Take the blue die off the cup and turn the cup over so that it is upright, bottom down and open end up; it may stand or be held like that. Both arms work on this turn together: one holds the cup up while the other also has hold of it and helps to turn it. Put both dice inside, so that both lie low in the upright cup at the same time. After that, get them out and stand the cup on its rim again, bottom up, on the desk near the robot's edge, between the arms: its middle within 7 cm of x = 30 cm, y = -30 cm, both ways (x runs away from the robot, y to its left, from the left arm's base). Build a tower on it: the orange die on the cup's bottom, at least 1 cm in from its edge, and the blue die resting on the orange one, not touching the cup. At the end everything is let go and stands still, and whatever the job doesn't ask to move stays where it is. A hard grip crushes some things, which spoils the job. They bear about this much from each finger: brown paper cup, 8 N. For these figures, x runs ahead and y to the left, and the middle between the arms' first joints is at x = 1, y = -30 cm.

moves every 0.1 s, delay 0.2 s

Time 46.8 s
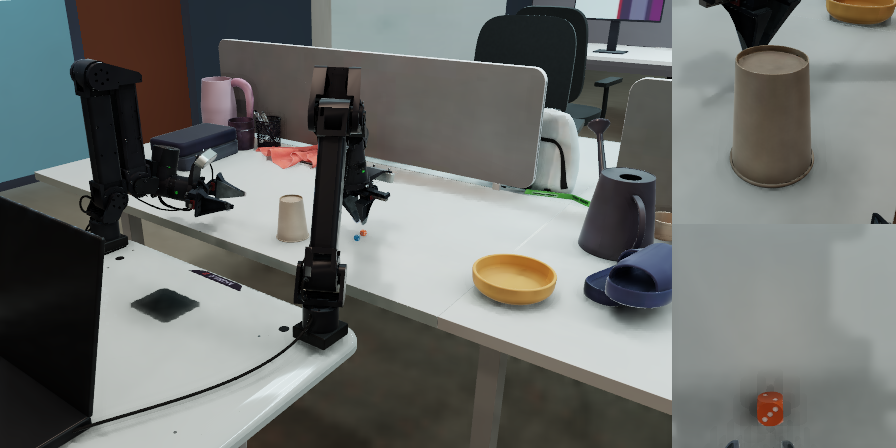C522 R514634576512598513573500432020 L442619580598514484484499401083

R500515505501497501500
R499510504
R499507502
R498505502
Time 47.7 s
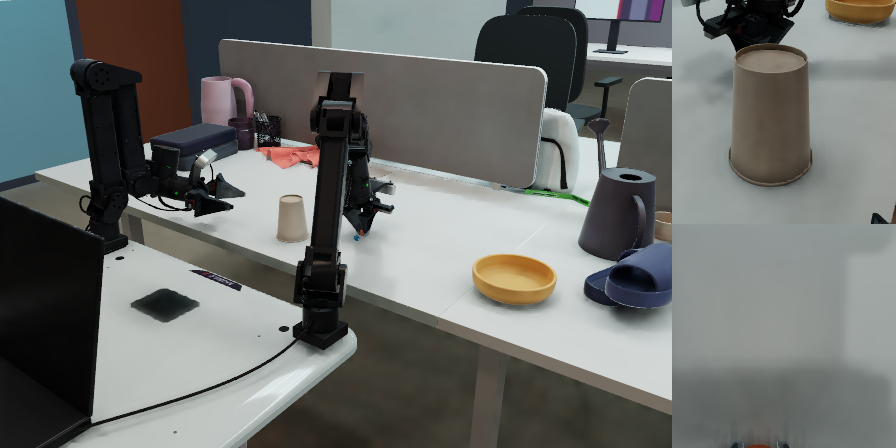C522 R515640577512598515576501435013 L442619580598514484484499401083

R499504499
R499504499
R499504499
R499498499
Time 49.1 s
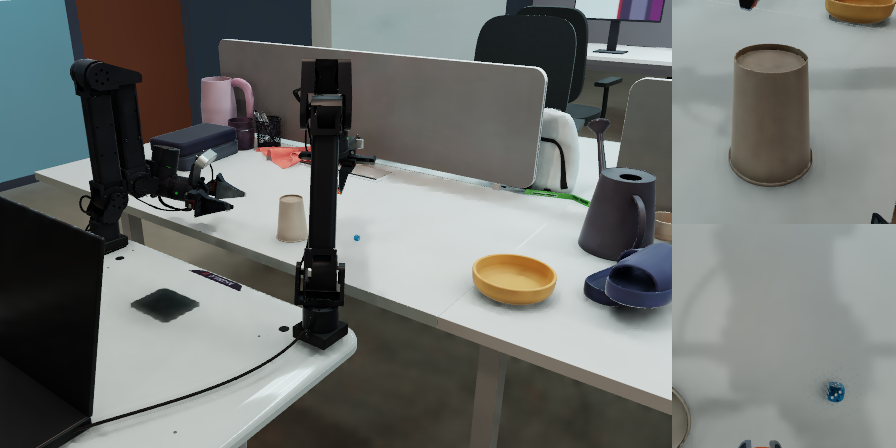C522 R496612578504598518598500478010 L442619580598514484484499401083

R447494498500474501490
R465495499501482501490
R478498498500489501490
R489498499500494501490
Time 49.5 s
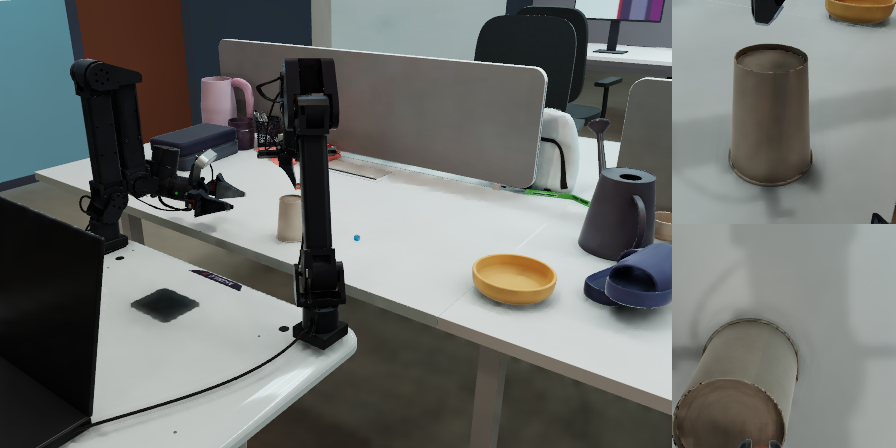C522 R475611577497598518599500512010 L442619580598514484484499401083

R495497500
R497496500
R498496499
R498497499
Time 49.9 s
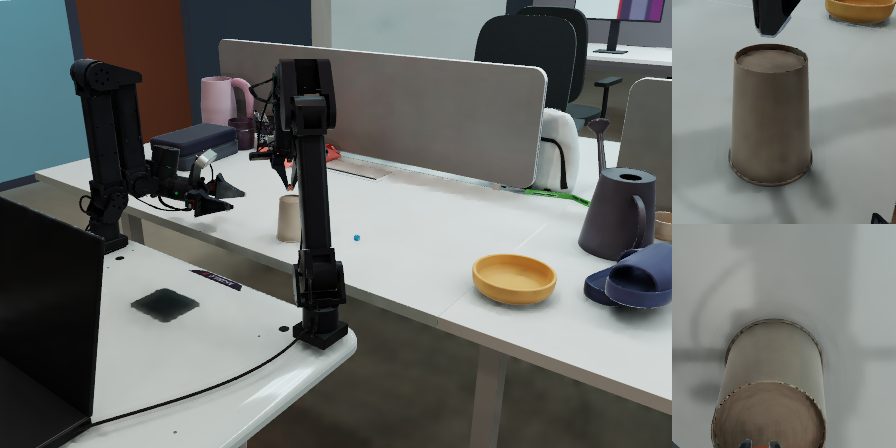C522 R473611577497598518599500517010 L442619580598514484484499401083

R498497499
R498497499
R499497500
R499497500
R499498500
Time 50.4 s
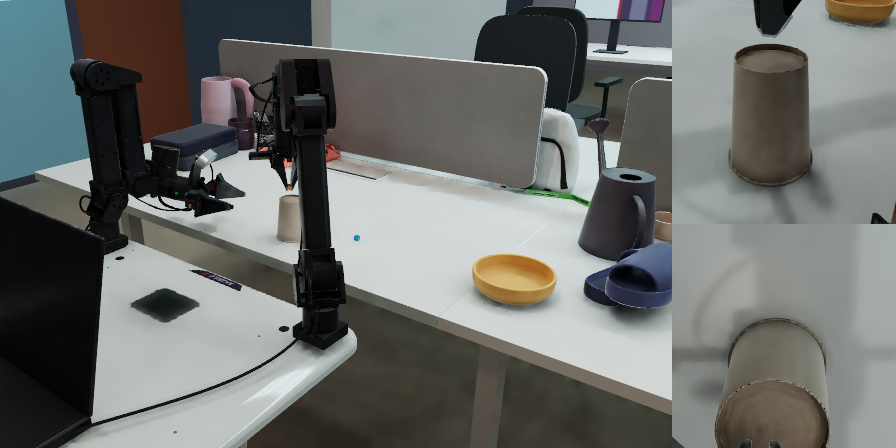C522 R473611577496598517598501517010 L442619580598514484484499401083

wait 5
R501503500
R501505500
R503512500
R504517500
R503515501
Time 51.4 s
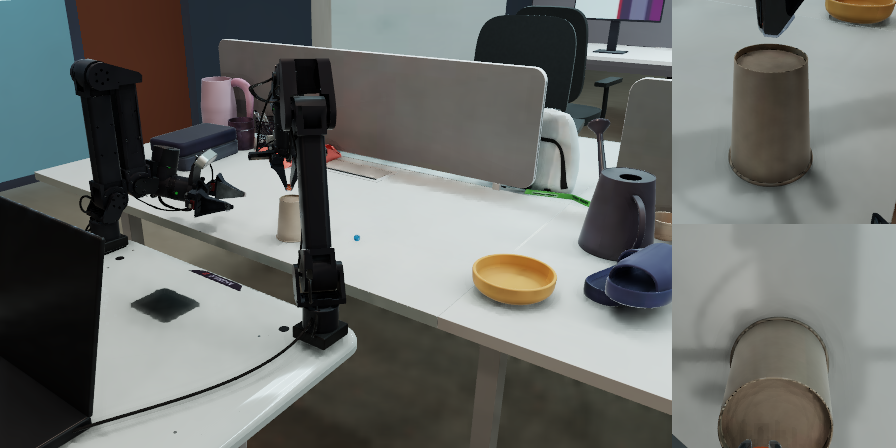C522 R472612576496598517598501518010 L442619580598514484484499401083

R502510502
R501505503
R501504502
R501503501
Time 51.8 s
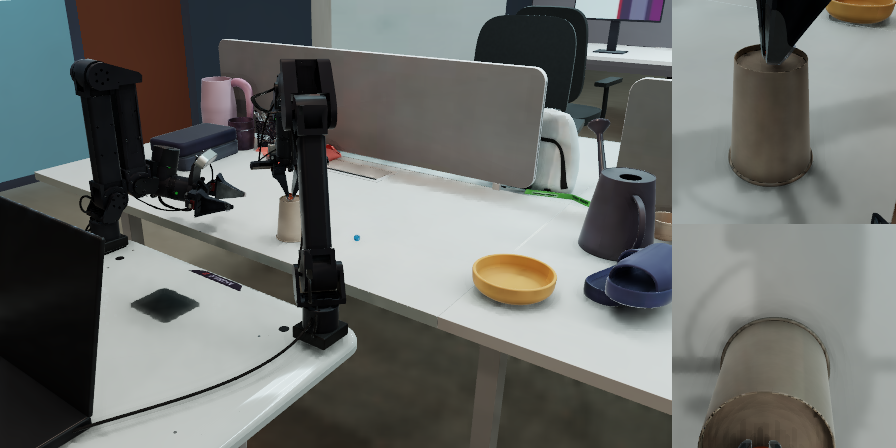C522 R473616576496598517598501518010 L442619580598514484484499401083

R501502501
R501501501501501500514
R501501501501501500512
R501501501500500500508
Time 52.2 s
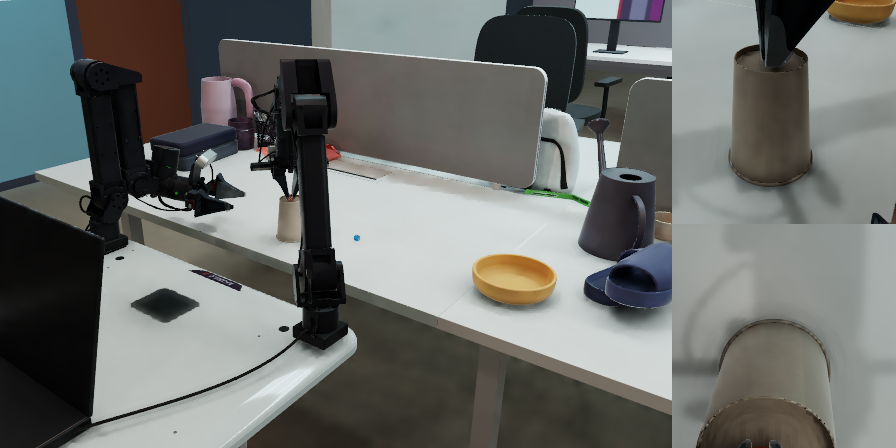C522 R473617576496598518598501518013 L442619580598514484484499401083

hold
hold
hold
R500494500
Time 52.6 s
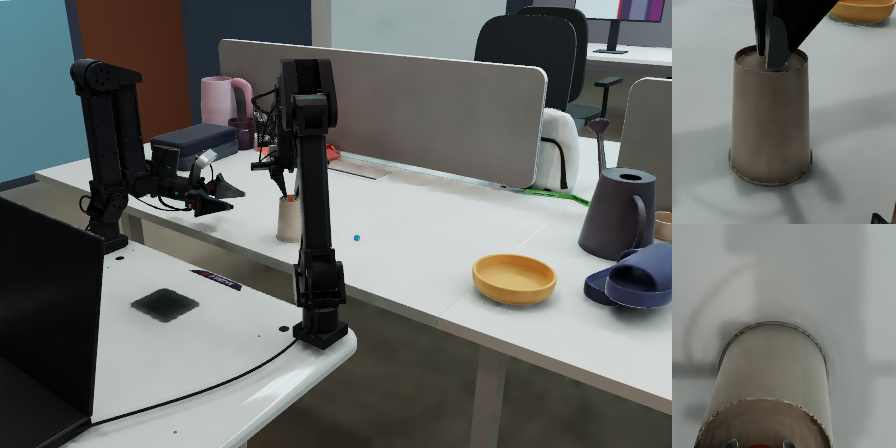C522 R473617576496598518598501517021 L442619580598514484484499401083

R500486500
R504480499
R507478497
R515485495
R522493494
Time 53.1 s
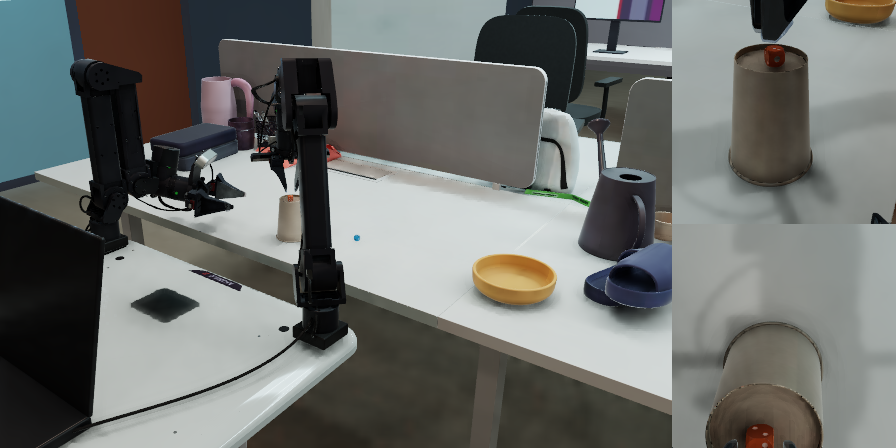C522 R474609577495598519598501518021 L442619580598514484484499401083

R534506492499507500500
R542515490500513500500
R549530491501526500500
R551540492502535500500
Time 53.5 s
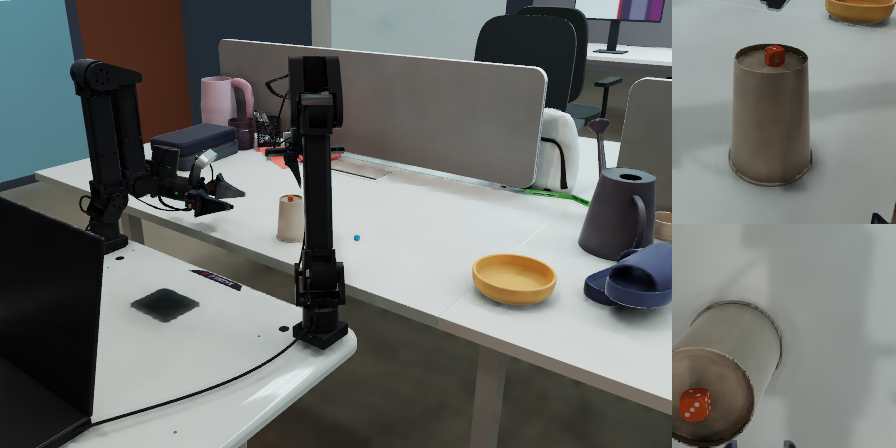C522 R486611573497599517599501510021 L442619580598514484484499401083

R548540494502536499500
R543534496502534499500
R530522499503524499500
R520517499502516499500
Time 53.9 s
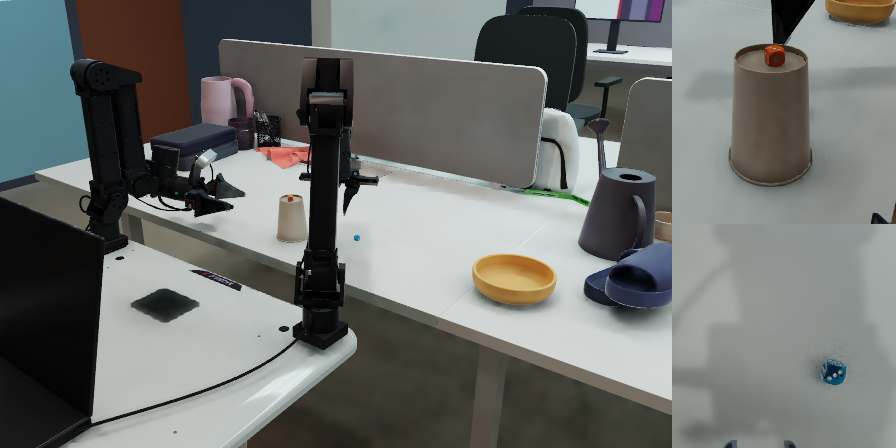C522 R505626569505599517594501467021 L442619580598514484484499401083

R509509500501508500500
R504504500500504500500
R501502500
hold
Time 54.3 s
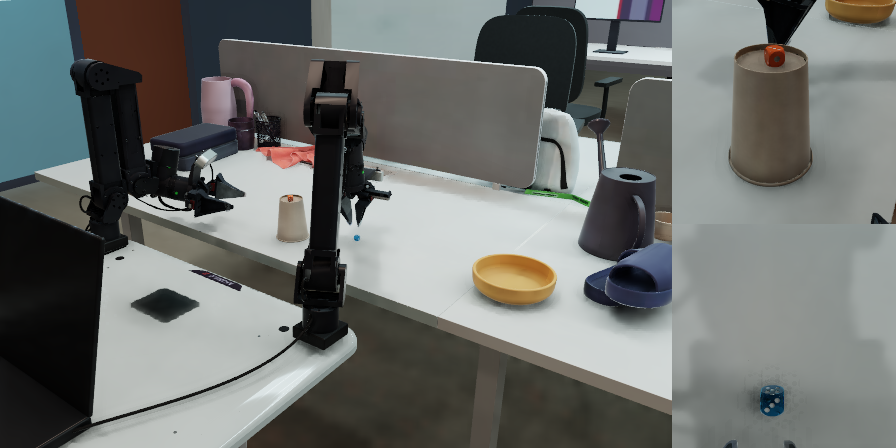C522 R510630569507598517589502455021 L442619580598514484484499401083

hold
hold
hold
hold
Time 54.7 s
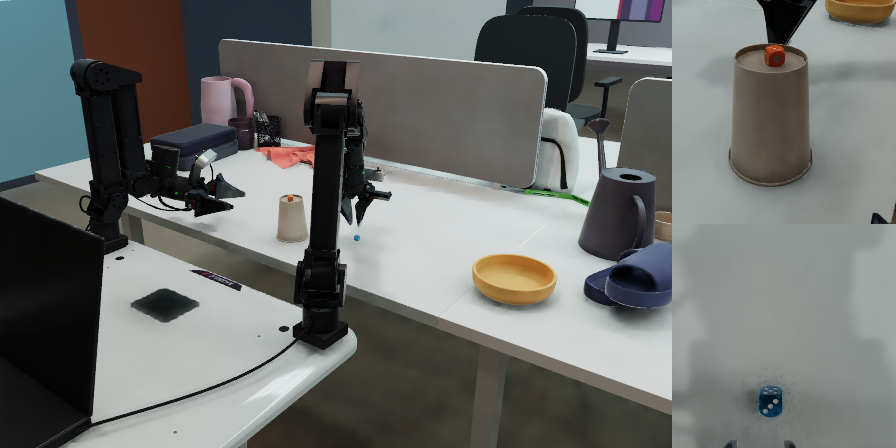C522 R510630569507598517589502454021 L442619580598514484484499401083

hold
R501505500500499499500
R501510500
R502518501500497500500
R503523502500497500500
R502520503
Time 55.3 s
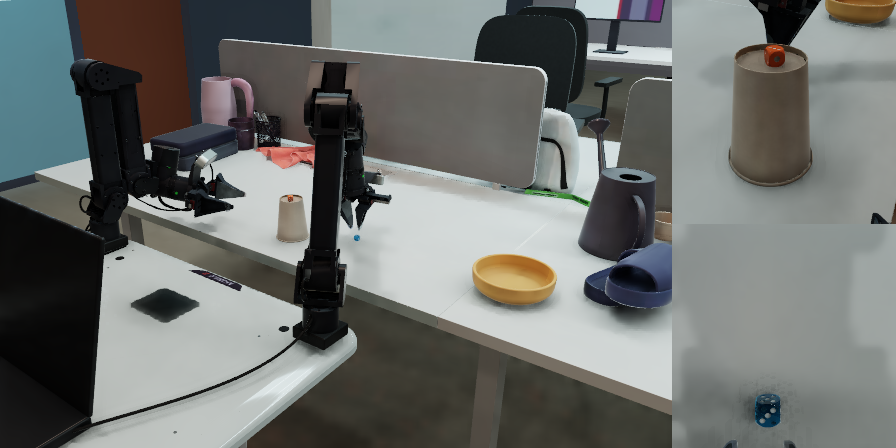C522 R510634569508598517589501455021 L442619580598514484484499401083

R501515503
R501508503
R501505502
R500503501
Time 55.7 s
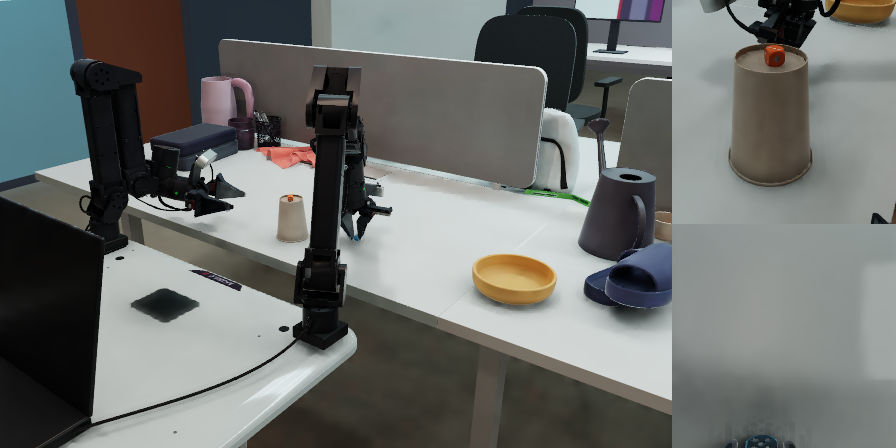C522 R511640570508598517590500456021 L442619580598514484484499401083

R500503501
R500503501500499500492
R500503501500499500492
R500503500500499500488
R500503499499499500491
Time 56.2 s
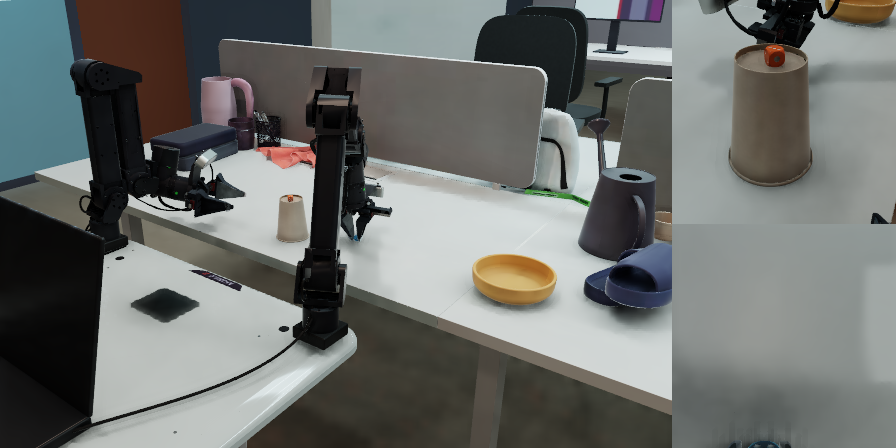C522 R511640570508598518590501456015 L442619580598514484484499401083

R499503498
R499503498
R500503498
R500496498
R499490498
R494471498499496501490
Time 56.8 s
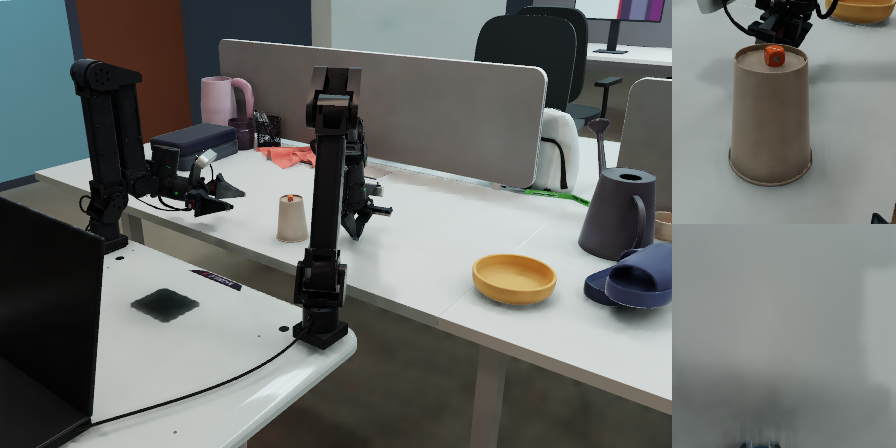C522 R511640570508598518590500457010 L442619580598514484484499401083

R490453501500493501490
R483440502501488501490
R477439500500484501490
R467448498499481500490
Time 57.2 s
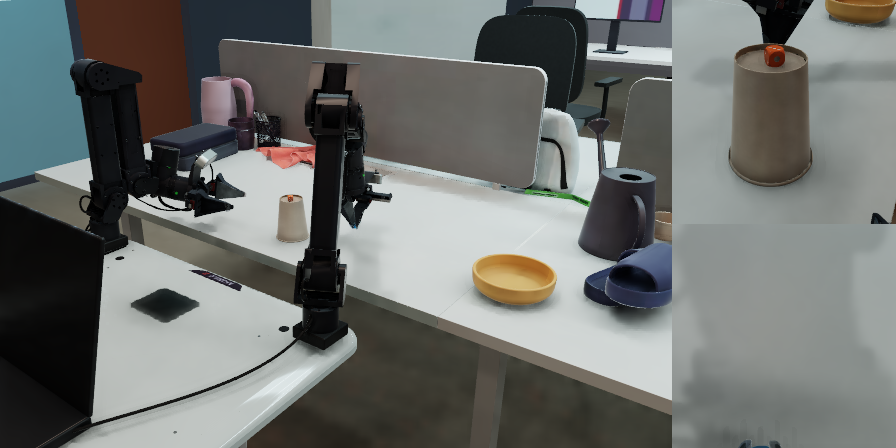C522 R509626572507598518593501463010 L442619580598514484484499401083

R461456498499479500490
R450472499499477501490
R445483501499476501490
R446493502499478501490
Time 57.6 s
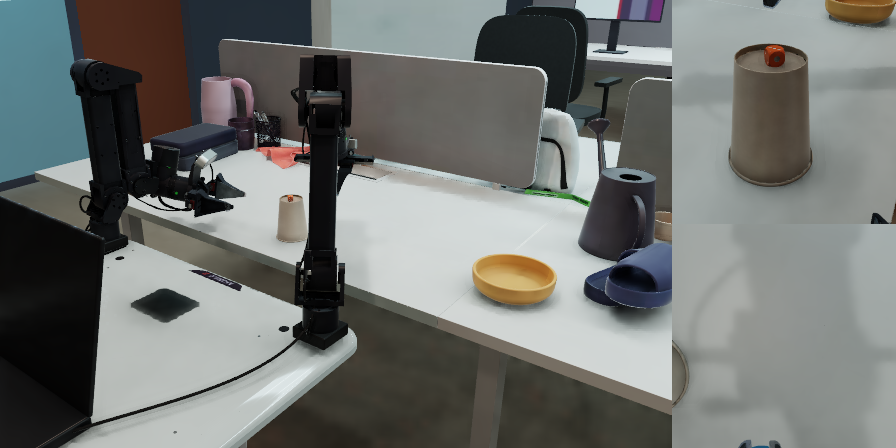C522 R494610573502598519599500489010 L442619580598514484484499401083

R453497502500481500490
R469497501500487500490
R480496501500492500490
R490496499500496501490
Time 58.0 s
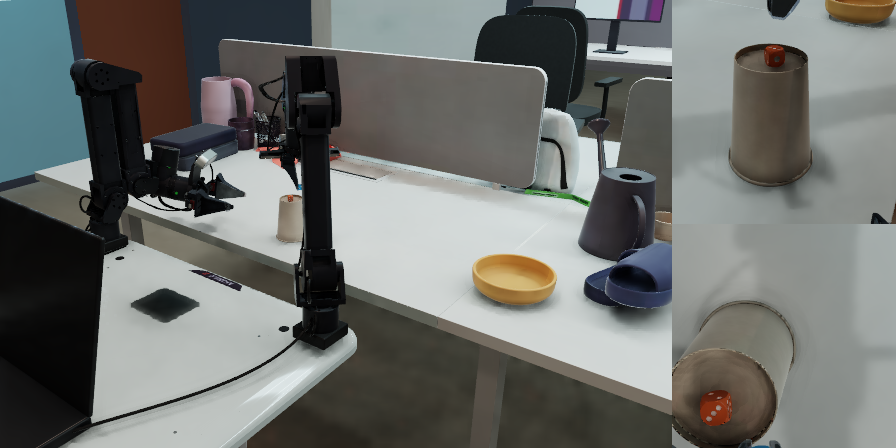C522 R476610574497598518599500514010 L442619580598514484484499401083

R497496498
R498495498
R498495498
R498495498
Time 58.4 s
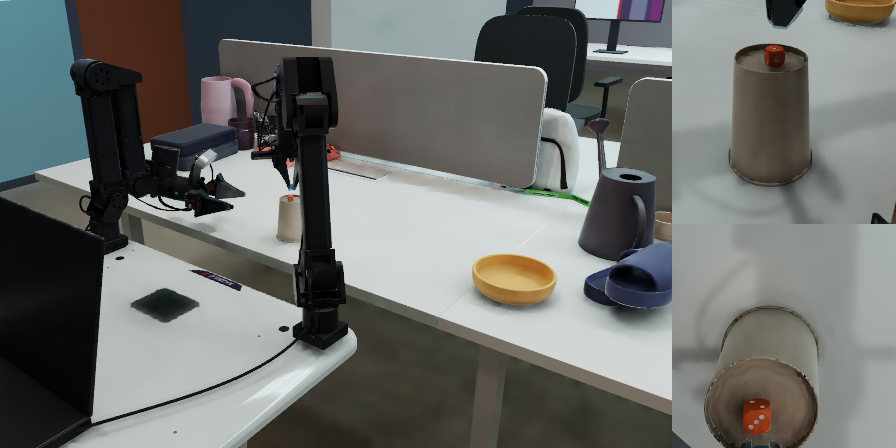C522 R474610574496598518599501517010 L442619580598514484484499401083

R498495498
R499495499
R499496500
R500497500
hold
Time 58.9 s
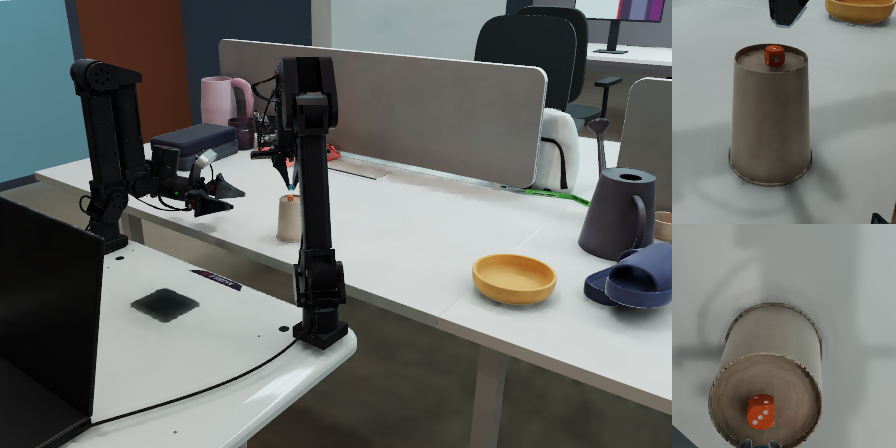C522 R474610574496598517599501517010 L442619580598514484484499401083

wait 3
R500502501
R499504502
R499510505
R498515507
R498516505
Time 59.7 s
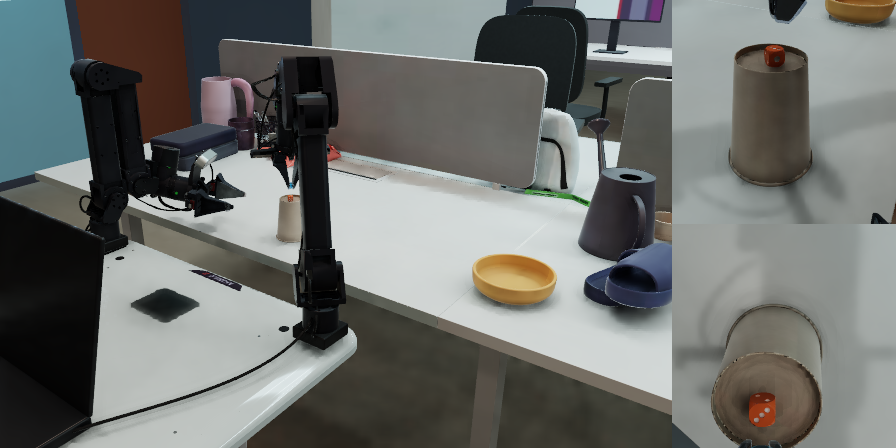C522 R474610575495598518599501517010 L442619580598514484484499401083

R499513503
R499508502
R500507502
R500506501
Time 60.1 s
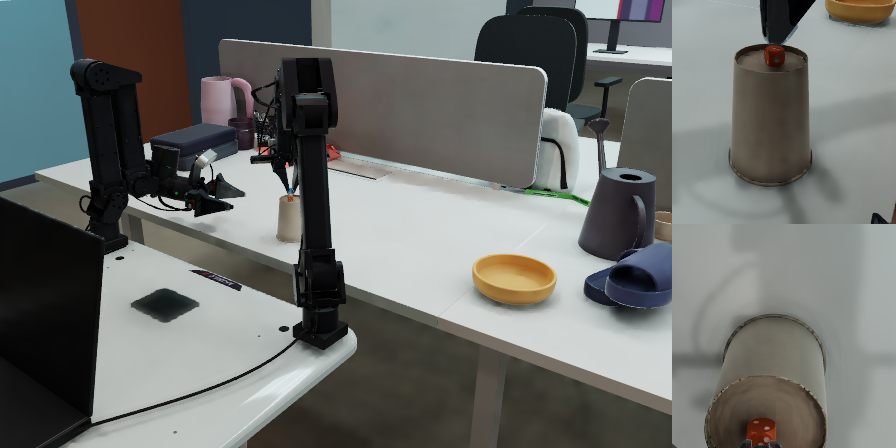C522 R473613576495598518599501517010 L442619580598514484484499401083

R500505501
R500505501500500500514
R500504501500500500512
R500504501500500500509
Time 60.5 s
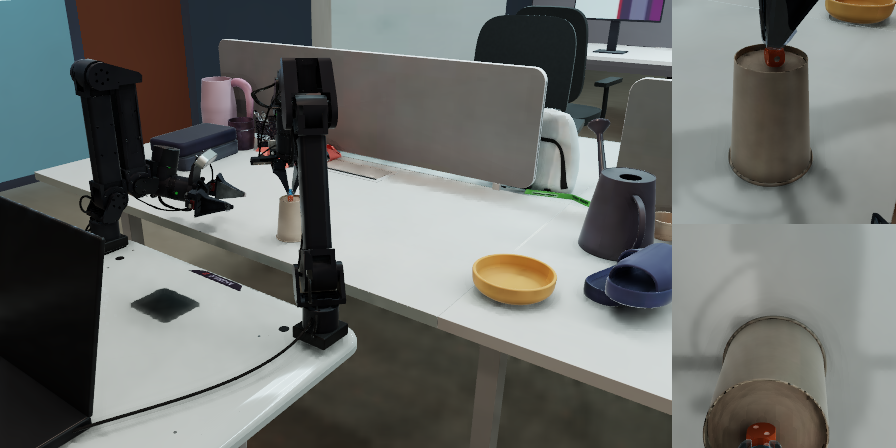C522 R473614576495598518598501517012 L442619580598514484484499401083

R500503501
R500502500
hold
R500495500
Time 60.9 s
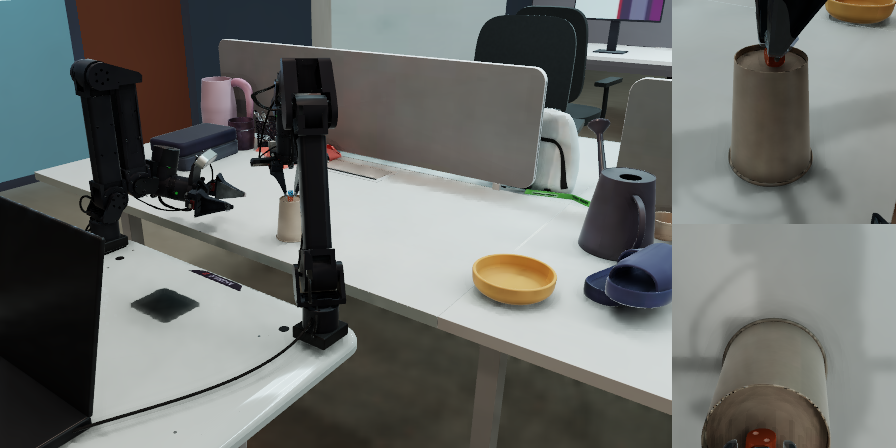C522 R473614576495598518598501517021 L442619580598514484484499401083

R500490500
R501482498
R501477496
R506481486504502500510
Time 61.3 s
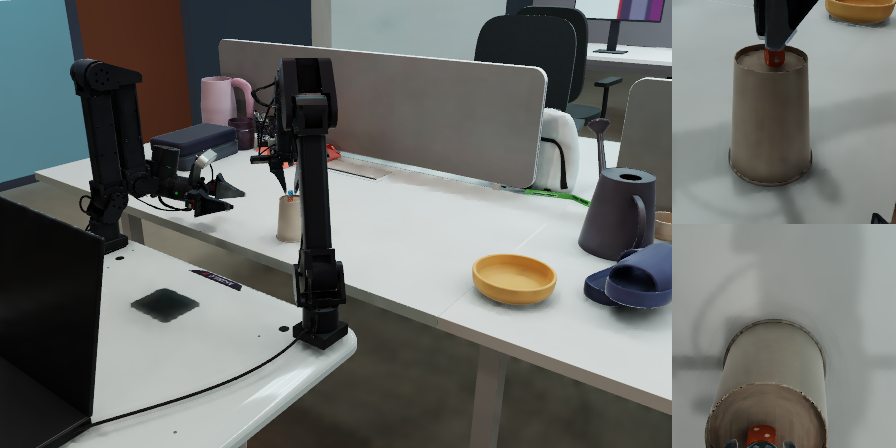C522 R473611576495598519598501517021 L442619580598514484484499401083

R510486477508504500510
R517486467514507501520
R522485463519509502516
R521486467519508502519
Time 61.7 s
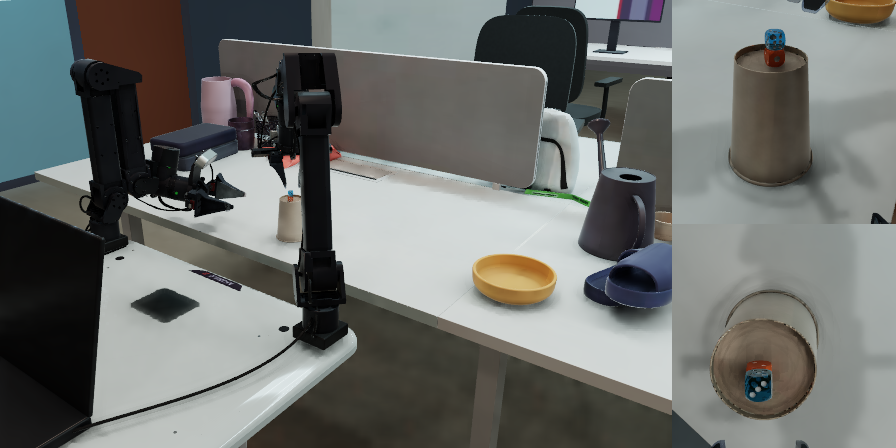C522 R476606567495596526599501515037 L442619580598514484484499401083

R518488475517508501512
R512492484512506501509
R508494490508504500500
R504496498504502500500
